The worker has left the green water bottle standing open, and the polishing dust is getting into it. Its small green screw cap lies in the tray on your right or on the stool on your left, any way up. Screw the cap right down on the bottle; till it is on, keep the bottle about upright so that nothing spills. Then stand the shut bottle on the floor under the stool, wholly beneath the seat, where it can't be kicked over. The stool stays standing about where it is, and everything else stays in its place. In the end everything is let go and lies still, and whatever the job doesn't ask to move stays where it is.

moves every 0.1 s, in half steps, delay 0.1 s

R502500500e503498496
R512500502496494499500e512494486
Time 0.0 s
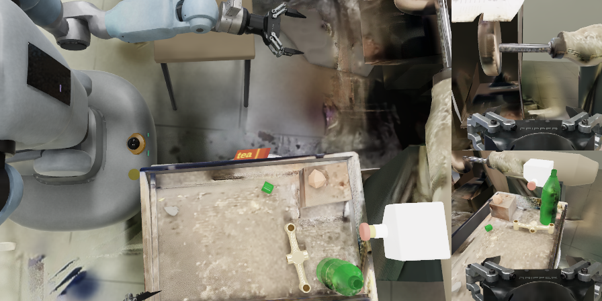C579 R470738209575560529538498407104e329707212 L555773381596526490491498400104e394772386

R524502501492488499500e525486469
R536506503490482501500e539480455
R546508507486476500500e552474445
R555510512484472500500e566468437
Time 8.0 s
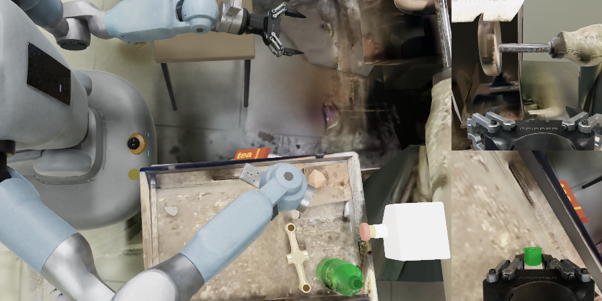C579 R527789276509600503545493589027e460678217 L555773381596526490491498400104e394772386

R490474503486494468490
R492474503487494466490
R488478502486492468490
R488478502486492470490
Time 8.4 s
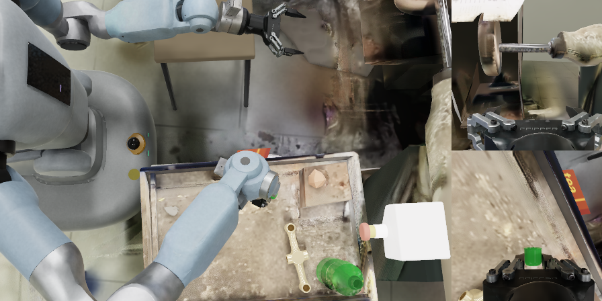C579 R528783274533594493540492591027e456674212 L555773381596526490491498400104e394772386

R490480503488494470490
R490480499488494470490
R488480496486494468490
R488480496486496470490
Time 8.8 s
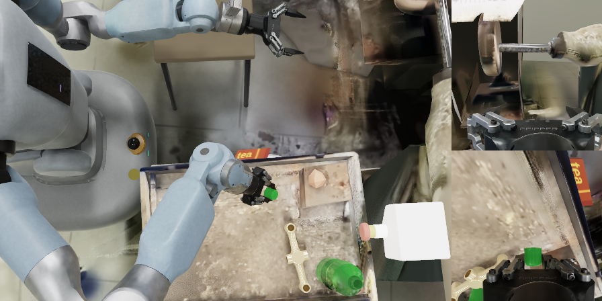C579 R528778273556582486536492593027e455673211 L555773381596526490491498400104e394772386

R488482500486496472490
R492484501489494476490
R490490503490494482490e505514505
R494496499495498491490e502514500
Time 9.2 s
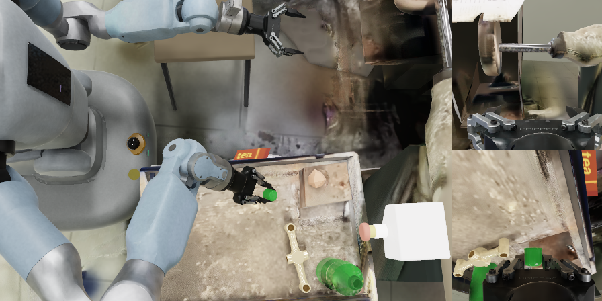C579 R528774272570568481532494594027e456673213 L555773381596526490491498400104e394772386

R492504503
hold
hold
hold
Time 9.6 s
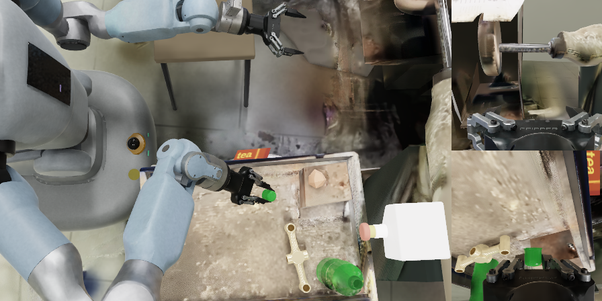C579 R527774272570568481532493595027e455673211 L555773381596526490491498400104e394772386

hold
R526482488497500492490e497494495
R591434444494498471490e477484478
R658368387487498450490e450470454
R677320336478500440490e431466444
R654308326472500441490e427470445
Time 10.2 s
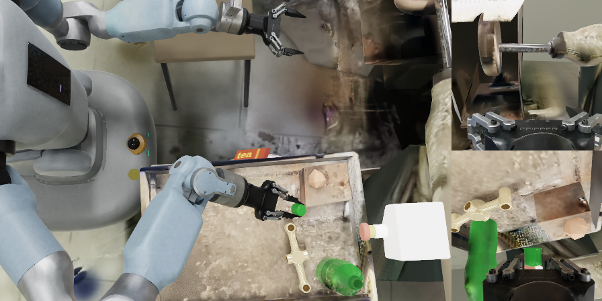C579 R552751255588542479526493596027e448670206 L555773381596526490491498400104e394772386

R608332340473500452490e434480454
R558392391480500471490e456488471
R522456449492502489490e480494487
R506492489
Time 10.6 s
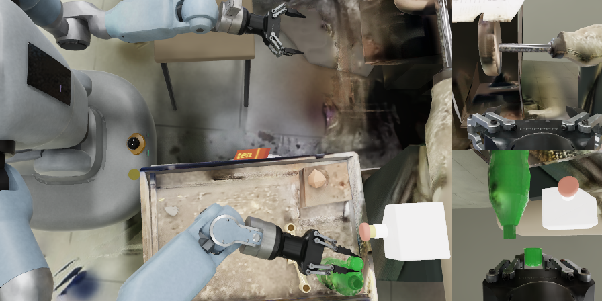C579 R567727232595517475525500597027e439667199 L555773381596526490491498400104e394772386

hold
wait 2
R501502494
R503502490
R505504480
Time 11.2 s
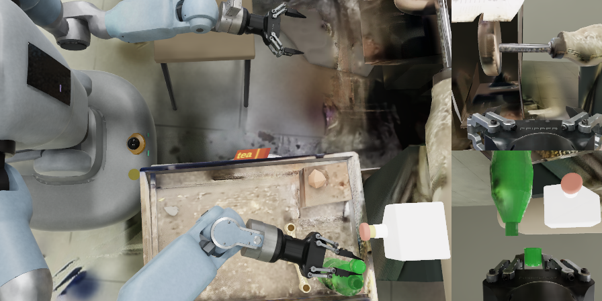C579 R567727232595517475525500597027e438667198 L555773381596526490491498400104e394772386

R506506475
R504508470e484518486
R504508472e484520486
R503504482
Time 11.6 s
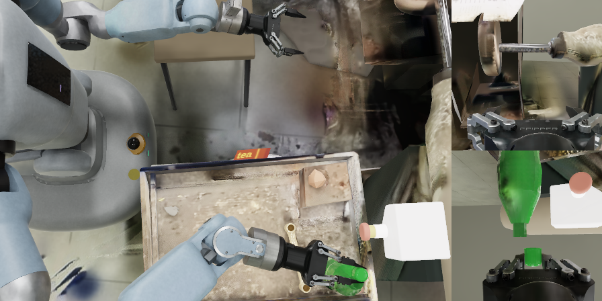C579 R568728227595517475525500597027e436669197 L555773381596526490491498400104e394772386

R504502486
R504502484
R503504482
R502506484
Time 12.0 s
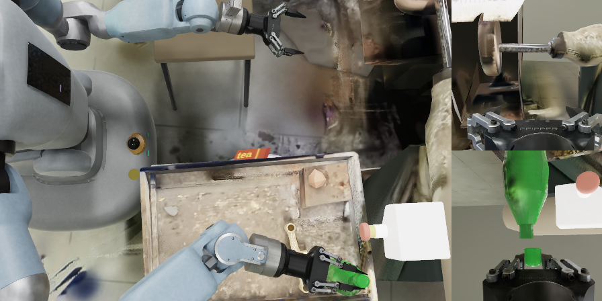C579 R569729224595517475525499597027e435670195 L555773381596526490491498400104e394772386

R502508486
R502506488e493514493
R501510492e495516493
R501512496
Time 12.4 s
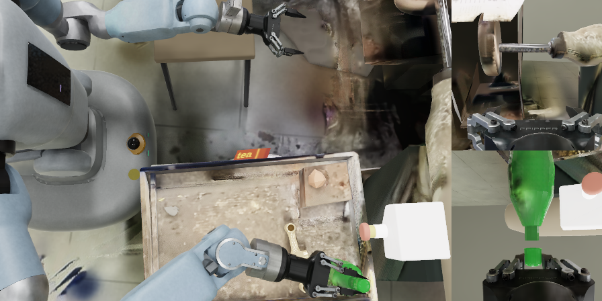C579 R570730222595517475525500597027e434671195 L555773381596526490491498400104e394772386

R498510498
R500508500
R500508502
R500510502
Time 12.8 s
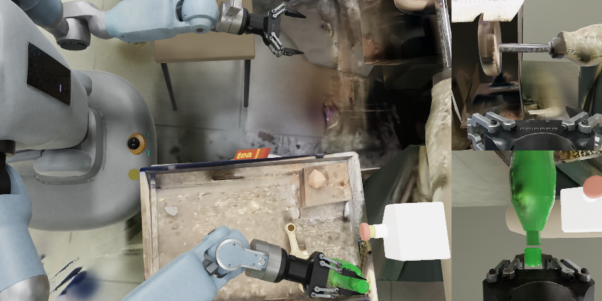C579 R569732222595517475525500597027e434673195 L555773381596526490491498400104e394772386

R500510500
R500508500
R500508500e498514498
R502510500e499518496
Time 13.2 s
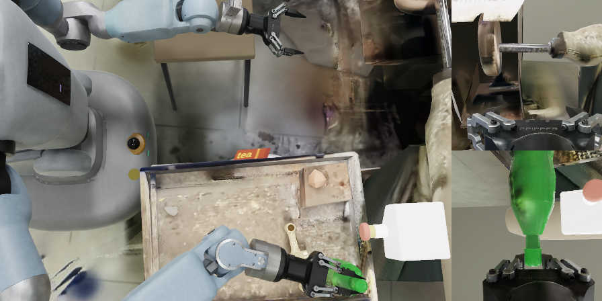C579 R569733223596517476525500597027e434674195 L555773381596526490491498400104e394772386

R501512496
R500510498
R500506498
R500506500
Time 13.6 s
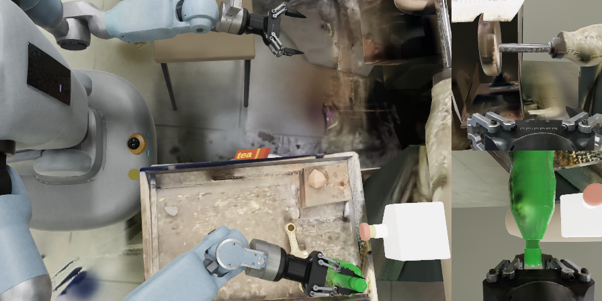C579 R569735222595517475525500597027e435676194 L555773381596526490491498400104e394772386

R500508500
R500508500
R500506500
Re496510497
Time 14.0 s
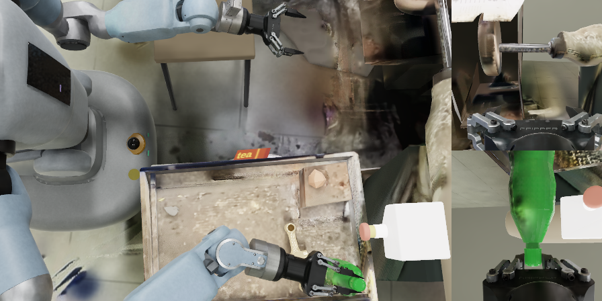C579 R569736222595517475525500597027e435676195 L555773381596526490491498400104e394772386

Re496510497
hold
hold
hold
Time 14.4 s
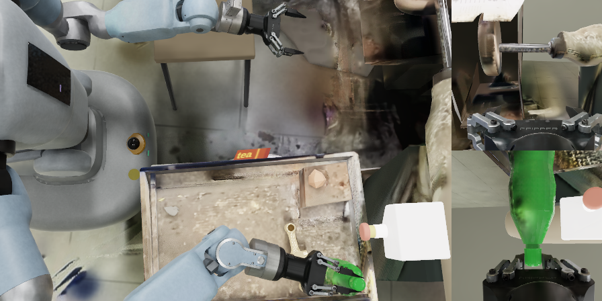C579 R569736222595517475525500597027e435677194 L555773381596526490491498400104e394772386

hold
R500498500500500500520
R500500500500500502520
R500500500500500502518
R500500500500500500506
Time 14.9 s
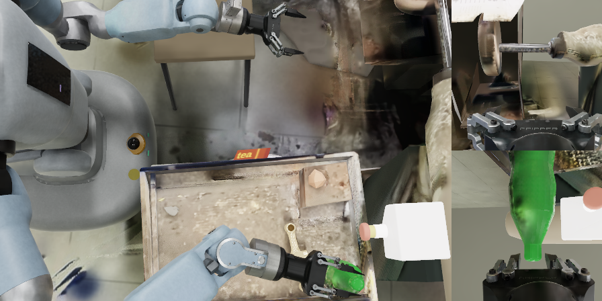C579 R569736222595518475525500597045e435677194 L555773381596526490491498400104e394772386

hold
hold
hold
hold
R500502500500500500539
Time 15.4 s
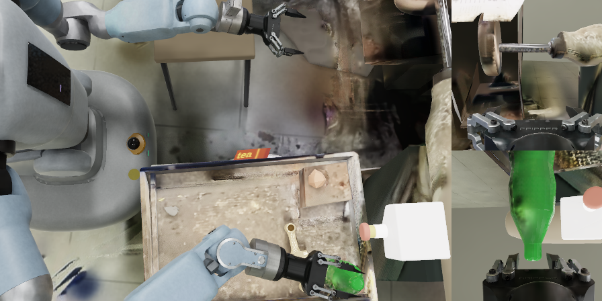C579 R569736222595517475525500597046e435677194 L555773381596526490491498400104e394772386

R500504500500500500539
R500512500500500500538
R502516500500500500519
R502522500500500500517
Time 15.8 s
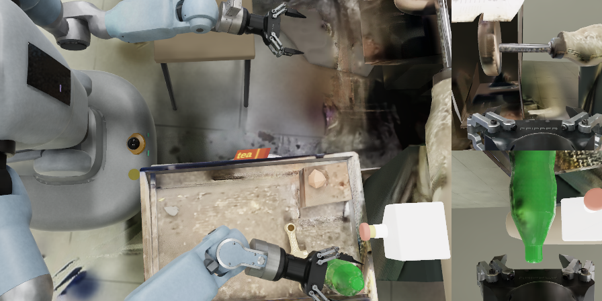C579 R569738222595517475525500597091e435678195 L555773381596526490491498400104e394772386

R504524501500500500511
R504530503500500500508e506522501
R504530503e504526501
R502532498
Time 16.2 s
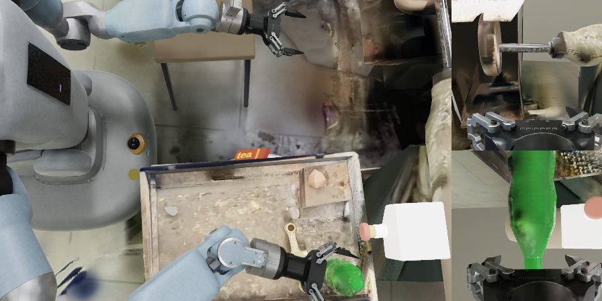C579 R570743222595517475525500597102e437681195 L555773381596526490491498400104e394772386

R502530498
R504526503
R504528503
R504528501
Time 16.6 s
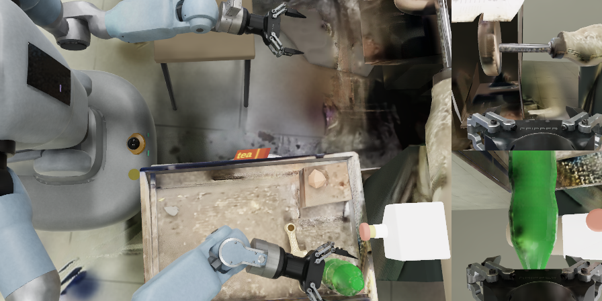C579 R570748221595517474526500597103e438684196 L555773381596526490491498400104e394772386

R502530502e502524500
R502530500e500528500
R502532498
R504530499
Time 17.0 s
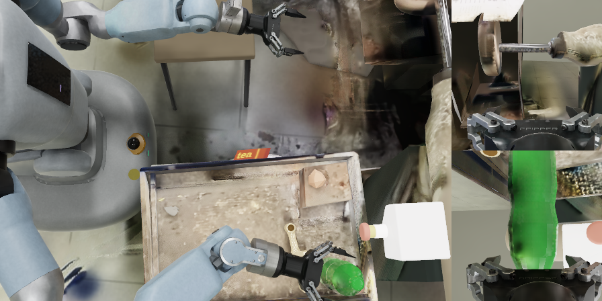C579 R571754221595517474526500597103e439688197 L555773381596526490491498400104e394772386

R506528503
R504528501
R502528500
R502530502
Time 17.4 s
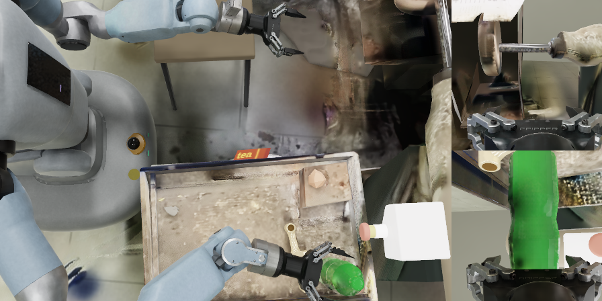C579 R572759221595517475526500597103e441690199 L555773381596526490491498400104e394772386

R502530502
R502530500
R502532498
R502532500
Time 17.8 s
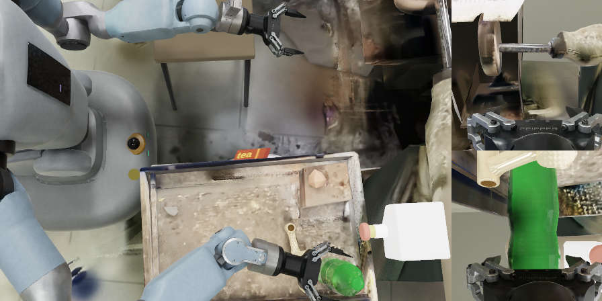C579 R572764221595517475526500597103e443693200 L555773381596526490491498400104e394772386

R504532501
R504530501
R502530500
R502526500
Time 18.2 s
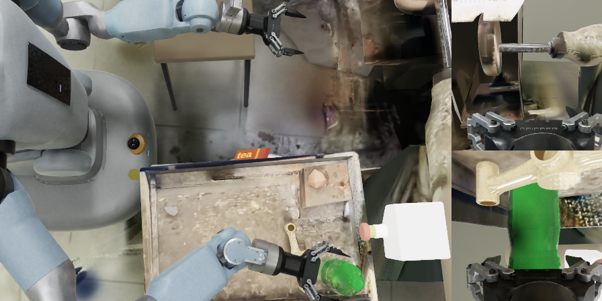C579 R573770221595517475526500597103e445696202 L555773381596526490491498400104e394772386

R502522502
R500516500
R500514502
R500508502500500500460
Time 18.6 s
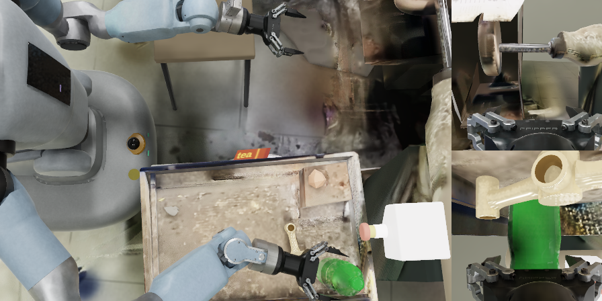C579 R573773221595517475526500597103e446697203 L555773381596526490491498400104e394772386

R501504504500498500460
R502502502500498500460
R500502500500500502460
R498502500500500502460
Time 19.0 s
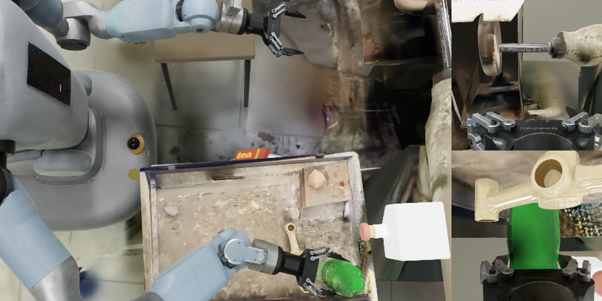C579 R573774221595517475525500597078e446698203 L555773381596526490491498400104e394772386

R498502500500500500460
R498496500
R500492500
R500482500
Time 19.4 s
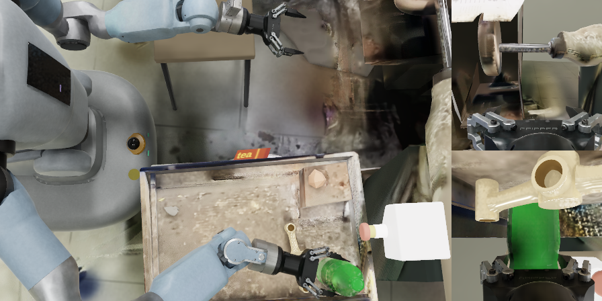C579 R572774221595518475525500597078e446697203 L555773381596526490491498400104e394772386

R502472500
R504462501
R506458503
R506458503
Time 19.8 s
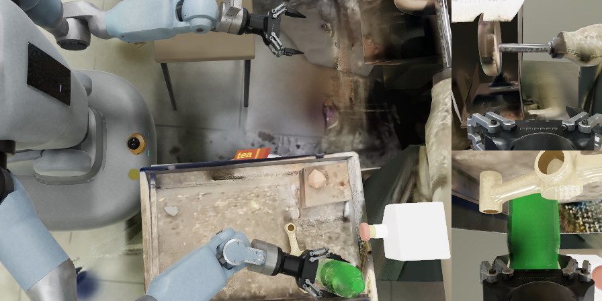C579 R572770221595518475525501597078e445695202 L555773381596526490491498400104e394772386

R508460503
R508460503
R505460505
R506458503
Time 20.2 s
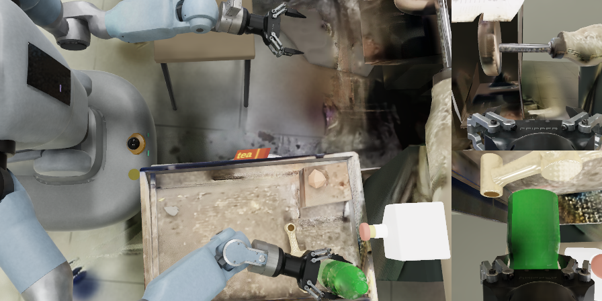C579 R572765221595519475525501597078e443692200 L555773381596526490491498400104e394772386

R507458505
R505456505
R501456506
R499458506
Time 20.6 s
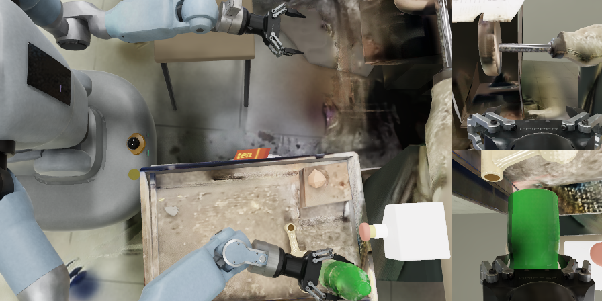C579 R571760221595519475525501597078e441690198 L555773381596526490491498400104e394772386

R499460506
R499466506
R501470504
R503478505
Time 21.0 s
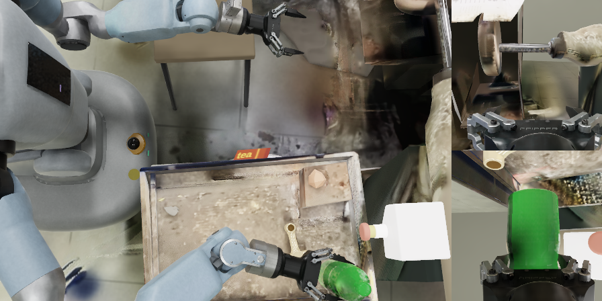C579 R570756221595519475525501597078e439688197 L555773381596526490491498400104e394772386

R505482505
R506484503
R506484503
R506484503
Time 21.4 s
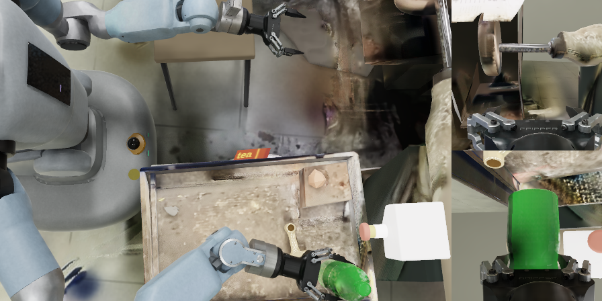C579 R570755221595518475525501597078e439688197 L555773381596526490491498400104e394772386

R504488503
R502494500
R502496500
hold
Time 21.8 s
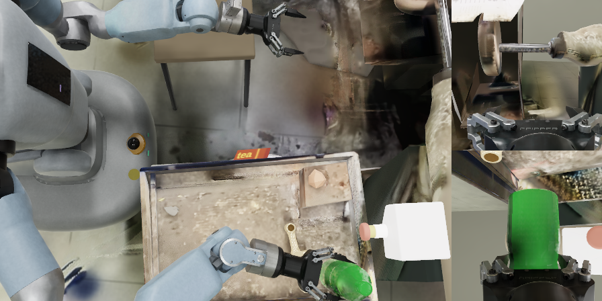C579 R570754222595518475525500597078e439688197 L555773381596526490491498400104e394772386

hold
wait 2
R496492516500494500490e495492495
R481474560496474499490e478474485
R452460620492450501490e455456473
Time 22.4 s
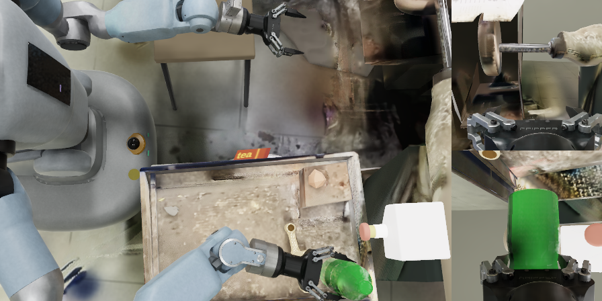C579 R570751226597516482518501598078e436685195 L555773381596526490491498400104e394772386

R407458670491432505490e432446464
R357462710493422507490e415448461
R311464730499418508490e404462462
R283464733507420507490e406478468
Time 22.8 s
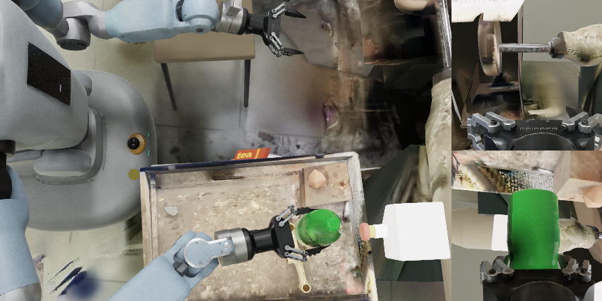C579 R544743265592520533465507593078e422677189 L555773381596526490491498400104e394772386

R282458711511430506490e415494476
R310458669512444504490e432504482
R376466605508464501490e457506490
R445486543504486503490e482502495
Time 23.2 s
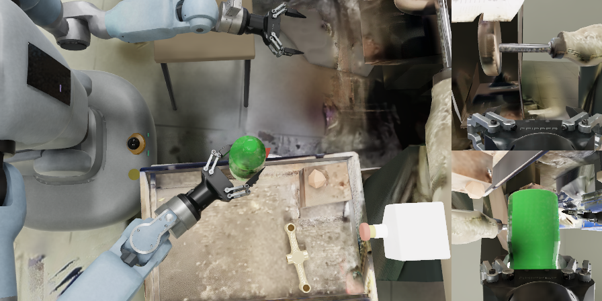C579 R508735299571518568431501572078e409676184 L555773381596526490491498400104e394772386

R486498510
R496504501
R496504501
R495504503
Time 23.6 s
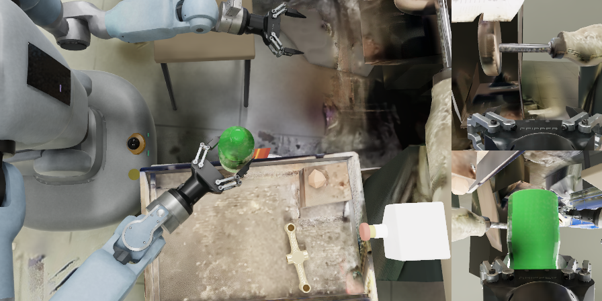C579 R507735300571518568430500572078e407676184 L555773381596526490491498400104e394772386

R495504503
R498504502
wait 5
L493492491500504500500
L486484484502506502500
L470468469503512505500e486492555
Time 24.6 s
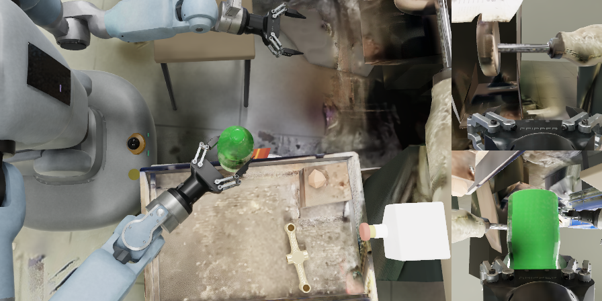C579 R507735300570518569430500572078e407676184 L554771379596527489489498401104e393771389

L460454454503518505500e484488570
L448438440508524503500
L438430426505528505500
L436426428505526505500
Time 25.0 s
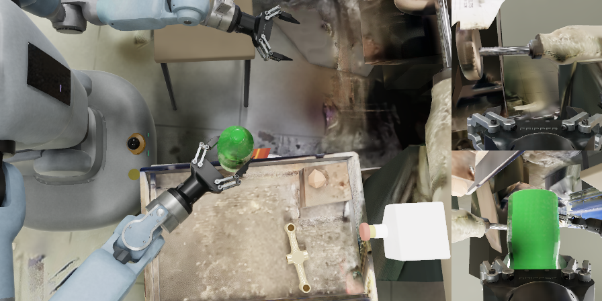C579 R507735300570518569430500572078e407676184 L544762368591532475473500404104e392766404

L439426433505526505500e526412688
L440428429509528505500e545380696
L438426426512530504500
L436426424510530503500
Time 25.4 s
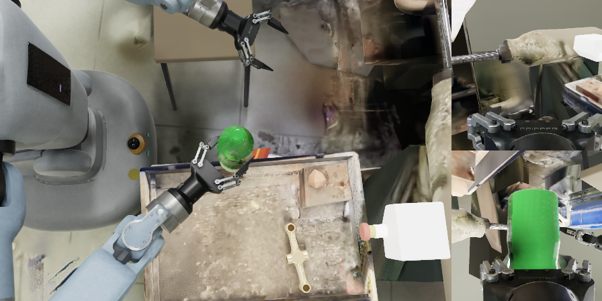C579 R507735300570518569430500572078e407676184 L531748354584537460456501410104e398749431

L439428431507526505500e558382591
L439426431507526505500e562376578
L438424428508530503500
L439424431508528503500
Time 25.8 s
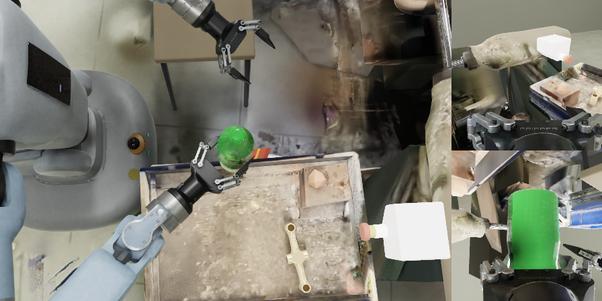C579 R507735300570518569430500572078e407676184 L518735340572543446440501420104e409726447

L441428435508526503500e558382535
L441426435508526503500e557374524
L441424433508528503500
L443424433508528503500
